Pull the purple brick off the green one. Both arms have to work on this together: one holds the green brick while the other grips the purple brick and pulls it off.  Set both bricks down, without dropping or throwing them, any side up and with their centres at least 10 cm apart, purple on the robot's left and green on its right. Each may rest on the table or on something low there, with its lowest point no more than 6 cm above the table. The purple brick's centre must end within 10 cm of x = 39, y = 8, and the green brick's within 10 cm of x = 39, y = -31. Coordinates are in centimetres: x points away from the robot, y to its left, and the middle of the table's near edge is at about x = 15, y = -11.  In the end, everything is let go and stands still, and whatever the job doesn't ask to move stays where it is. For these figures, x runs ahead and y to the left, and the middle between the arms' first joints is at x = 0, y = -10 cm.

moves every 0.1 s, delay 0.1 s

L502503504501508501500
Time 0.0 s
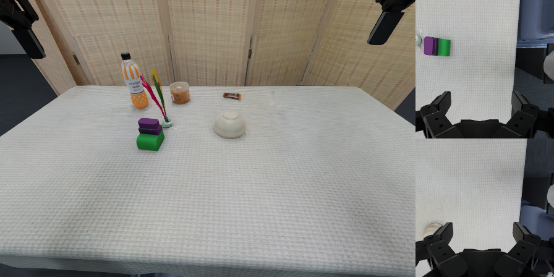C542 R559519309499600501496501400085e558435190 L435521309500600499497499400085e433434192

L505506509502516501500
L510512517502523502500
L514518524502527502500
L516524528502529502500
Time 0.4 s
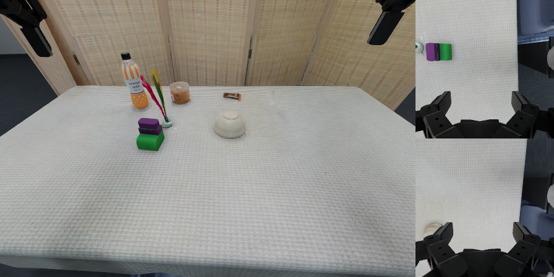C542 R559519309499600501496501400085e558435190 L436522311500600501484501401085e432434193

L516527531502529502500
L515528532501529502500
L514528532501529503500
L514528532501530503500
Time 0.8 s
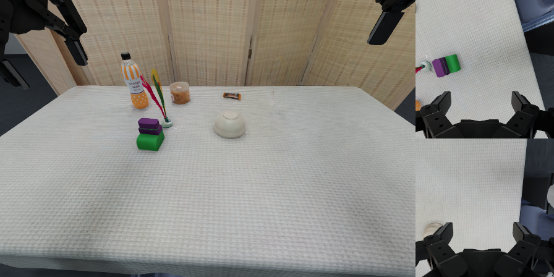C542 R559519309499600501496501400085e558435190 L441528318498600504457503410085e430431201

L514528533502530503500
L514528533502530502500
L514529532502529502500
L513530531502529502500
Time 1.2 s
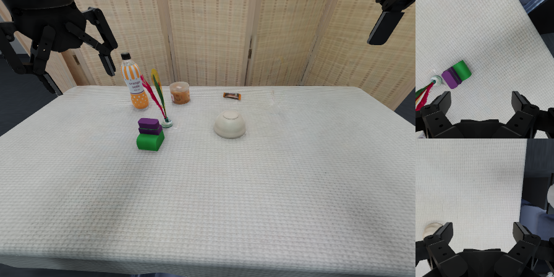C542 R559519309499600501496501400085e558435190 L446535326498600508433504426085e430428212

L513531531502529503500
L513532530502529503500
L512533530502530503500
L511535529502530503500
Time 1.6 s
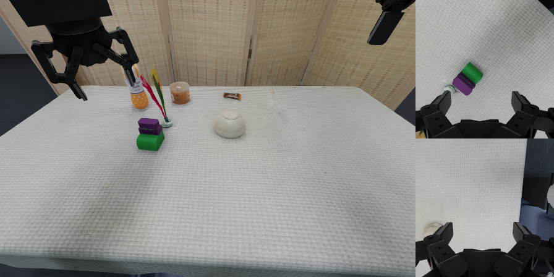C542 R559519309499600501496501400085e558435190 L450542333499599511415505447085e431427223

L510536528502529503500
L509538526502529503500
L509538525502529503500
L508538522502528503500
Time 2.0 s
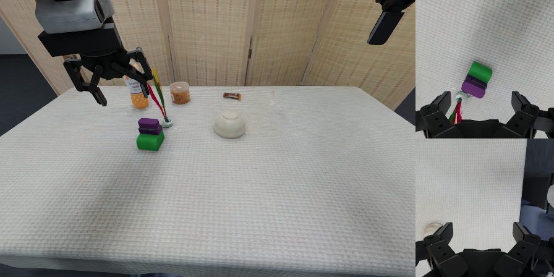C542 R559519309499600501496501400085e558435190 L452551340500599514404503473085e433427234

L507535520502524502500
L506531517501521501500
L505522513501514501500
L503518511501512501500
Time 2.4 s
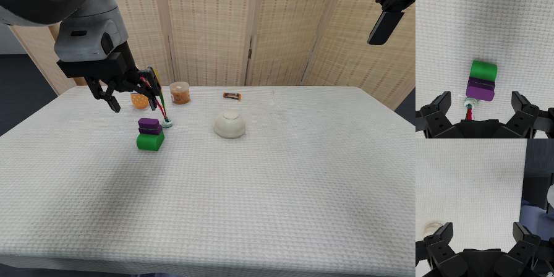C542 R559519309499600501496501400085e558435190 L454560344501599515400501496085e436428244

L503516509501510501500
L503515508501510500500
L503515507501509500500
L503516507501509500500
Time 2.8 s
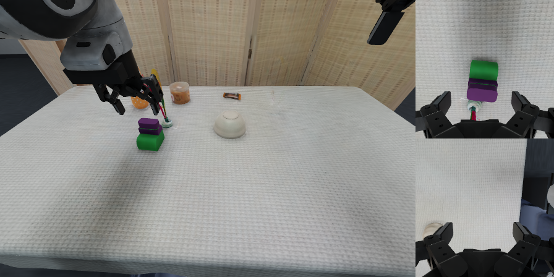C542 R559519309499600501496501400085e558435190 L455563345501599516400500507085e437429248

L502516507501509500500
L503515507501508500500
L503512506501506500500
L503509505501504500500
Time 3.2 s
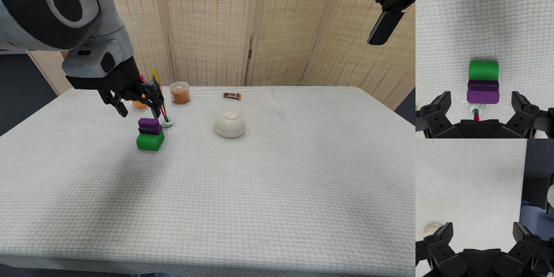C542 R559519309499600501496501400085e558435190 L455566346502599516401500513085e438430250

L503507505
L503506504
L503505504
L503505503
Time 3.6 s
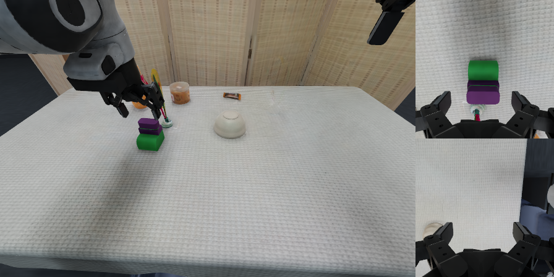C542 R559519309499600501496501400085e558435190 L455567347502599517401500515085e439430252

L502505503
L502504502
L500503502
hold
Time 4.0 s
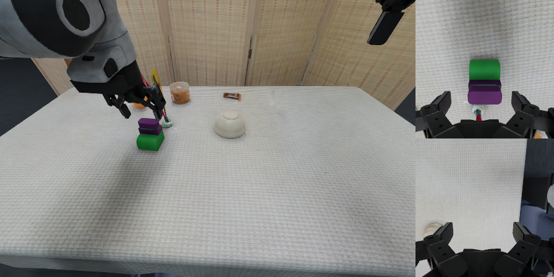C542 R559519309499600501496501400085e558435190 L455568347503598517401500516085e439431253

hold
hold
hold
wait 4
L501499498
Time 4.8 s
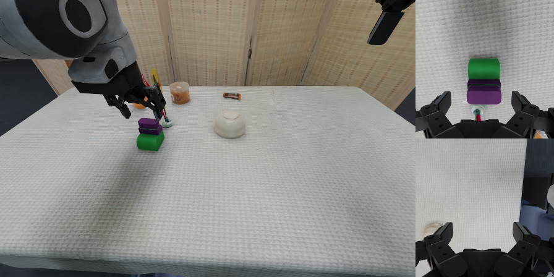C542 R559519309499600501496501400085e558435190 L455568348503598517401500516085e440431254

L501499498
L500508505
L498517512
L498529515
L499539516
L499537513
L500532510
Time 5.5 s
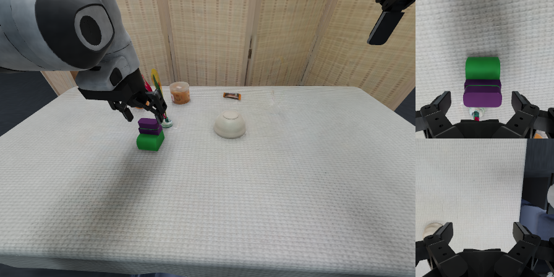C542 R559519309499600501496501400085e558435190 L455575350503598518401500516085e442433260

L501521508
L502513508
L501507507
L501504505
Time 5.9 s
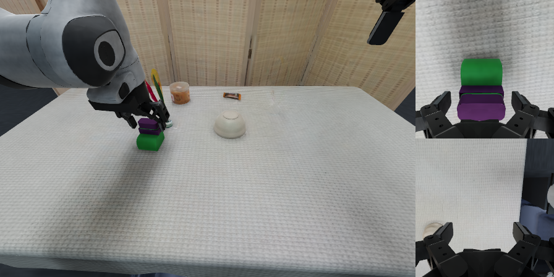C542 R559519309499600501496501400085e558435190 L455580351502599517401499516085e443436265

L501504504
L501504503
L501504503500500499460
L500504503500500499460
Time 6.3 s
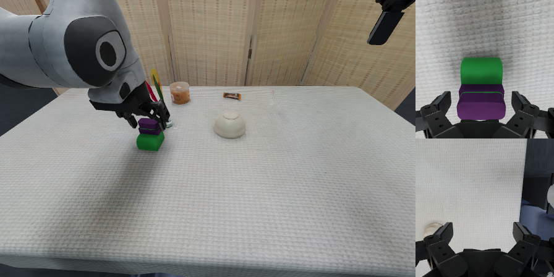C542 R559519309499600501496501400085e558435190 L455580352502598517401500517081e443437266

L500504503500500500460
L500503502500500500460
L500502501500500500460
L500502500499500500460
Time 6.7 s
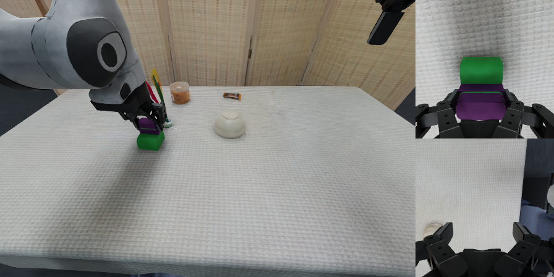C542 R559519309499600501496501400085e558435190 L455581352503598517401500516059e443437266

R496502501500500503500 L500497498499500500460
R492504502500500506500 L500492496499500500460
R485508504500500509500 L502483492499493497490
R479513506500499511500 L503473489499486494490
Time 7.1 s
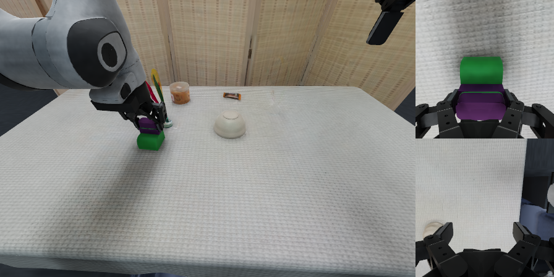C542 R559519309497600501496501400085e558434190 L455581353503598517401500516059e443437266

R476517508500499512500 L509462482498480491490
R475520508500499512500 L514453474498476489490
R474521508500499512500 L520452467497475488490
R475521508500499512500 L523453462496475488490
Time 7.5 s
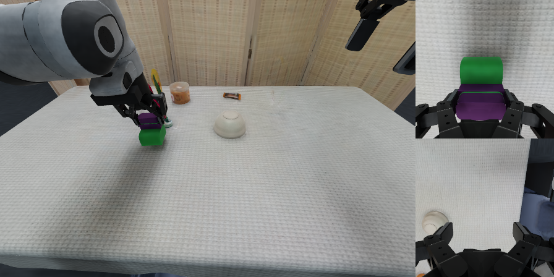C542 R552522310487599501496500400085e560433192 L457575352507598518400508499059e442434261

R475521508500499512500 L526460459495475488490
R475521508500499511500 L528465458494474488490
R475521508500499511500 L529471459493474488490
R475521508500499511500 L530475460493475488490
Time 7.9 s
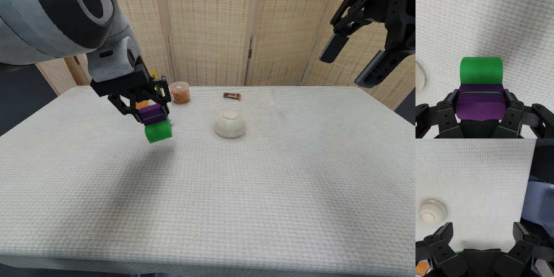C542 R545526312477597501497500400085e563432196 L464565345514597518405518475059e440430250

R475521508501499512500 L530479462492475488490
R475521508501499512500 L529481463492475487490
R476521508500499511500 L528483465491475487490
R476521508500500511500 L527484466490476488490
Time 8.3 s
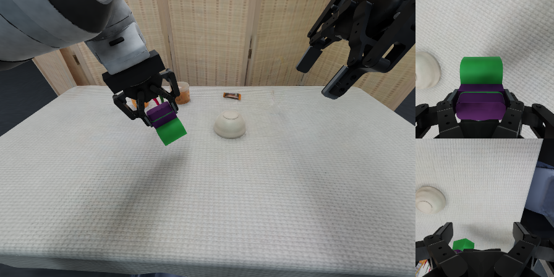C542 R537531314465594501498500400085e565430202 L473561338522596516419527449059e439428243

R476521508500500511500 L526485468489476488490
R476521508500500511500 L526485469489476488490
R477522507500499511500 L525486470488477487490
R477522507501499511500 L524487470488477487490
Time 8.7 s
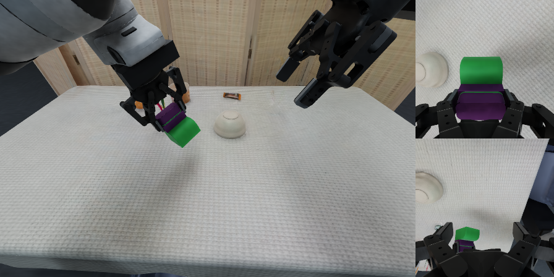C542 R530535316456590500498499400085e566429207 L479560333528595514434529431059e439427240

R477522507501500510500 L523488471487478487490
R478523507500500510500 L522489472486478487490
R478523506500500510500 L522489473486478487490
R478523506500500510500 L521489474485479487490
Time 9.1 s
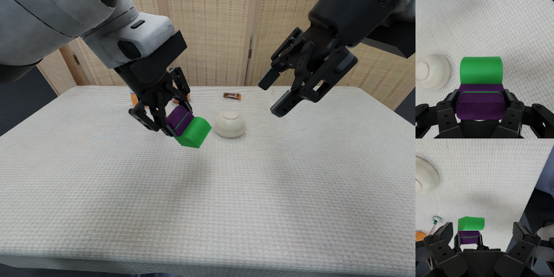C542 R522540317446584500499499400085e566427215 L486559328537592510457527414059e439427238

R485519506501500507500 L516489478489485491490
R487518505501500506500 L515489479489486491490
R488516506501500506500 L515489481489487491490
R488514506501500506500 L515488481489487491490
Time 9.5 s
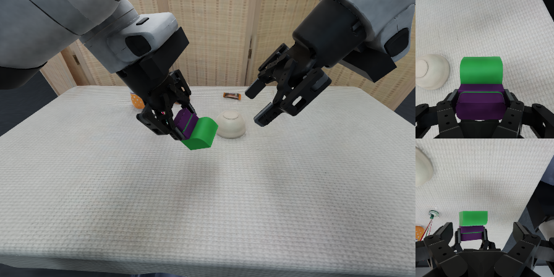C542 R518544318440580500499499400085e566427220 L489559326542590507471521407059e439427238

R492512506501500504500 L512488483492491493490
R493511506500500504500 L513488484492491493490
R493510506500500504500 L513488484491491492490
R492510506501500505500 L514488483490490491490
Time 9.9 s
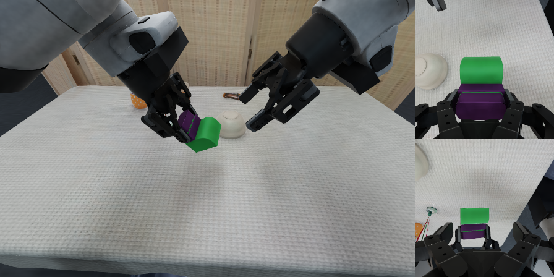C542 R515546318436577500500499400085e565427224 L491559324546588506481516403059e439427238

R493510506501500505500 L513488484491491492490
R493511505500500506500 L513488485488489490490
R493510505500500508500 L513488485485486489490
R494508505500500507500 L511488487488489490490
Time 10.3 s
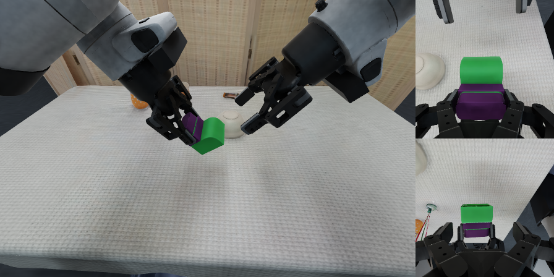C542 R513548318433574501499500400085e564426227 L493559322551586503492508401059e439427238

R496506504499499505500 L508489490492493493490
R497504503499499503500 L507489492495496495490
R496502503 L507489492496498496490
R496501503 L507490492496499496490
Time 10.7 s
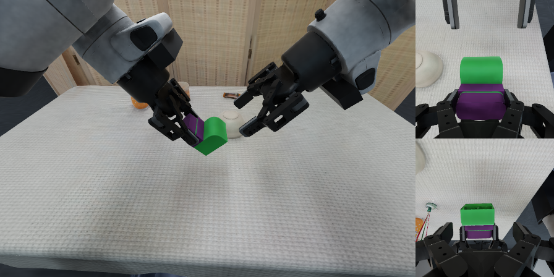C542 R513549319431572501499500400085e563427230 L494558321555584502499503400059e438427238

R496501502 L507490492497499496490
R498502502 L506490494498499497490
R499503501 L504491495
R500502501 L503494496
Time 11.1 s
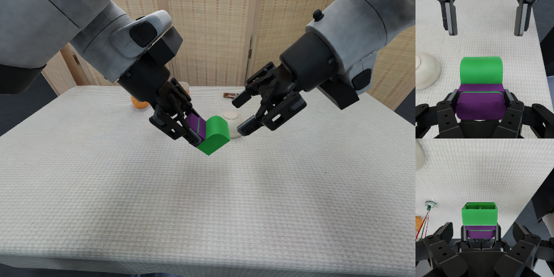C542 R512549319430571500500500400085e563427231 L495557320557582500500500400059e438427237

L500497496
L498501496
L497503497
L498503498
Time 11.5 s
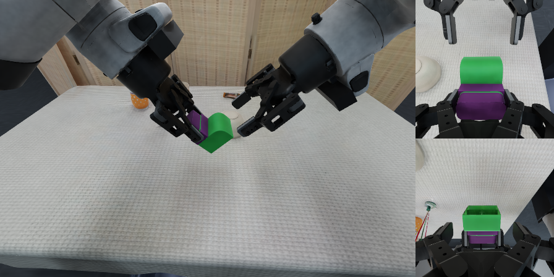C542 R512550319429571500500499400085e563427232 L496555319558582500501500400059e437427236

L499502500
hold
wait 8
R492505499
R484511498500500499500
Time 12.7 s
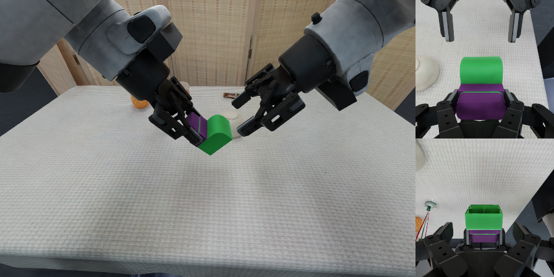C542 R512550319429571500500499400085e562427232 L495556319558582500501499400059e437427235

R477520498
R473530498499498496500
R476535499499499495500
R480536501500499495500
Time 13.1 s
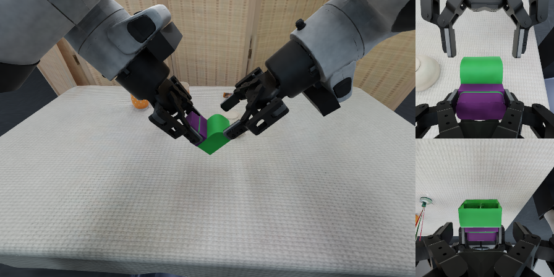C542 R505552318428569499500499400085e561427234 L495556319558582500501500400059e437427235

R487530505500499496500
R492524507501500496500
R496518508501500496500
R497514508501500497500
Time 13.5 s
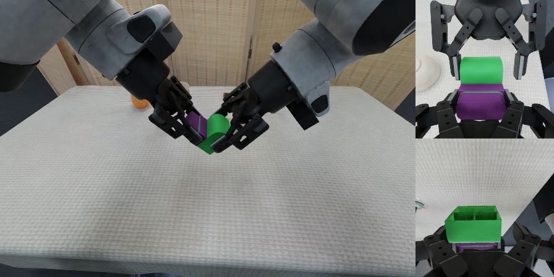C542 R500558317429570497501498400085e556428240 L495556319558582500501500400059e437427235

R498512507501500497500
R499511506501500497500
R500510505501500497500
R500510505501500497500
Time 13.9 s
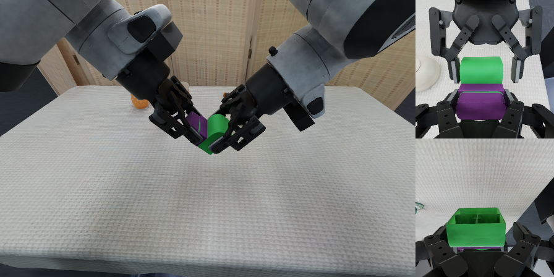C542 R499559318429570498501498400085e555428242 L495556319557582500500500400059e437427235

R500509505501500497460
R499509504501500497460
R500507503501500498460
R500504502501500499460
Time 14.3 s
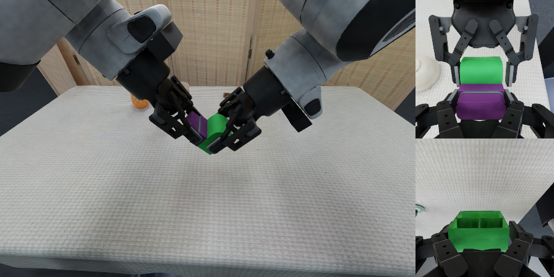C542 R499561319430572498501499400064e554428243 L495556319557582500500500400059e437427236

R500501500500500500460
R500500498500500500460
R500499498500500500460 L500498501
R500499498500500500460 L500498501
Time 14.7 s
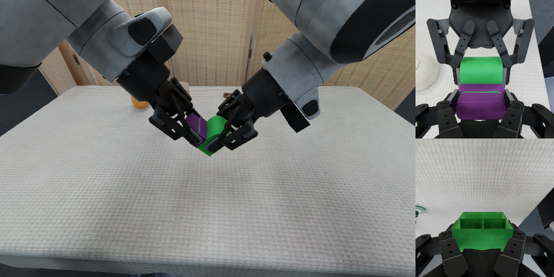C542 R499562319431572499501499400060e553428244 L495556319557582500500500400059e437427236

R501500498 L499497501
R502501498 L498496501
R505504498 L496493501
R507506498 L493491501
R510509498 L491488501
R512511498 L489487501
R514512497 L488485500
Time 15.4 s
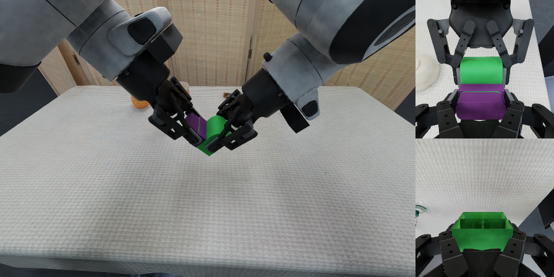C542 R499562319430571499501499400060e553429244 L495556319557582500500500400059e437427236

R517514497 L486483500
R519516497 L485482500
R517514497 L486483499
R513511496 L488486497
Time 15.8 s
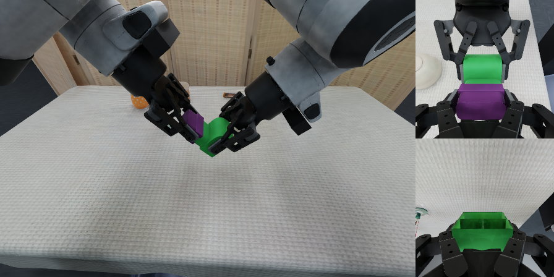C542 R501564319431572500500500400060e553429245 L493554320556583501500501400059e437427235

R509506498 L492490493
R506501499 L494494490497500499490
R505498500 L495496489497500499490
R504497501 L495497489496500499490
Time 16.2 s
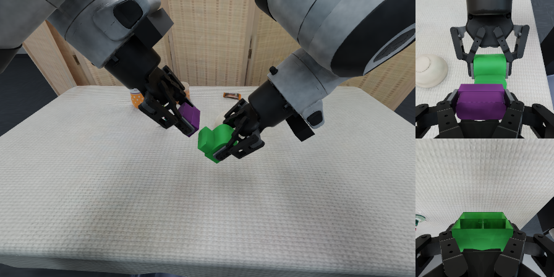C542 R503567319431573499501499400060e552429247 L492552322557582502500503400059e435426233

R504497501 L495497489497500499490
R504497501 L495497491
R504497501 L496498493
R504497500 L498498495
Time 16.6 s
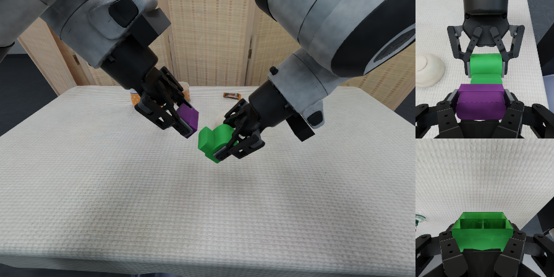C542 R503567319431573499501499400059e552429247 L491552320557582500500500400059e435426232

R502497500 L499499497
R500497498
R499497498
R499497498 L501501502
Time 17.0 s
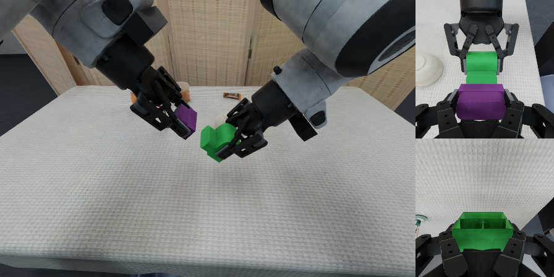C542 R504567319431572499500499400059e553429247 L490551319558582500500500400059e434426230

R499498499 L501501502
R500498499 L501501502
L501501502
L501501502
L501501502
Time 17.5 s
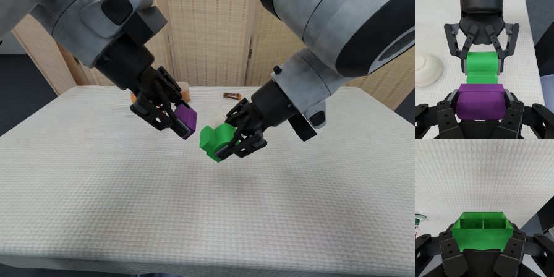C542 R504567319430572499501499400059e553429247 L490551319558582500500500400059e434426230

L501501502
L501501502
L501501502
L501501502
L501501502
L501502502
L500502501
hold
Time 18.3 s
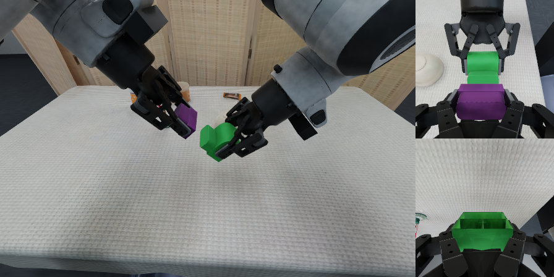C542 R504566319430572499501499400059e553429247 L490551319558582500500500400059e434426230

hold
hold
hold
hold
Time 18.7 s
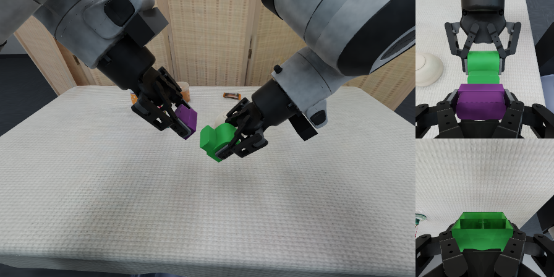C542 R504566319431572499501499400059e553429247 L490551319558582500500500400059e434426231

hold
R510500501500500493490 L490501501500500508490
R521501502500500485490 L479502503500500515490
R535501505501501481490 L467506506500499520490
R543499508502501480490 L459508508501498520490
R542498507502501482490 L459509507501497517490
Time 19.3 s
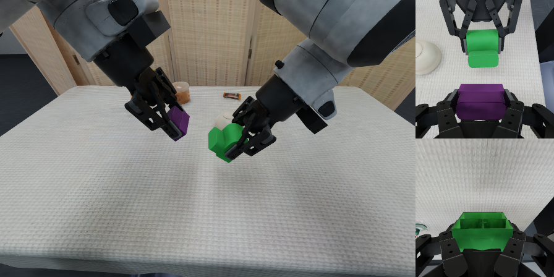C542 R510567319440580496502497400059e554429245 L484553320545589498498499400059e434426231

R545500508503502482490 L458514506501497517490
R547502508503502482490 L457520506501498517490
R544503508503502483490 L461522504501498517490
R545506508502501483490 L463529504501498517490
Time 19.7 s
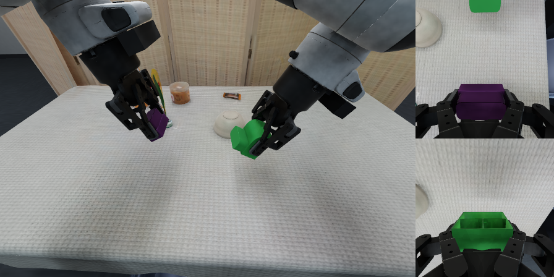C542 R524567321455589497501497400059e557428241 L472557322529596498499499400059e435426231

R546509510502501483490 L464533505501498518490
R542510510503501483490 L468533504501498517490
R541516511503501483490 L471538504501498517490
R539523511503501482490 L474541505501498517490
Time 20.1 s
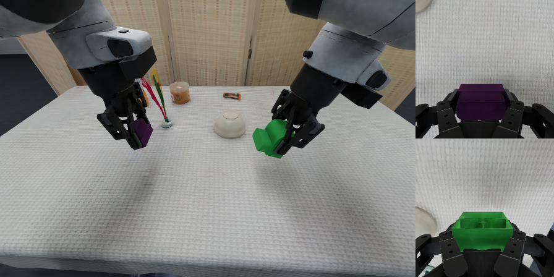C542 R538568322471596497501497400059e559428240 L461565324511599499499499400059e437427238

R535526511502500483490 L478540504501499516490
R529535511502500481490 L483542504501499517490
R524541511502500478490 L487543505501498519490
R515541510502500483490 L494538506502498514490
